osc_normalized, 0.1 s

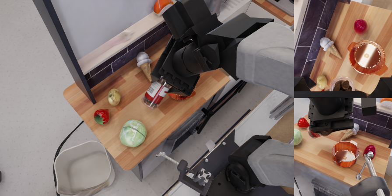R 264 9 200, 47 -9 -88, -82 -42 -40, 41. Camera 79 217 679, 34 -30 -89, -65 -76 1

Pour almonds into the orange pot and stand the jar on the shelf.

[0.011, -0.017, -0.015, 0.174, 0.075, -0.098, 1.00]
